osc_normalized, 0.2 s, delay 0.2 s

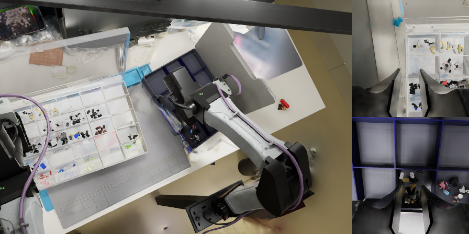R 310 -232 67, 13 -48 -87, -97 -24 -2, 28. L 411 238 109, 74 -5 -67, -7 -100 -1, 28. Camera 209 135 936, 10 -35 -93, -39 -88 28

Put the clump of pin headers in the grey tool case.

[0.000, 0.000, -0.029, 0.000, 0.000, 0.000, 1.00, 0.000, 0.000, 0.000, 0.000, 0.000, 0.000, 0.35]
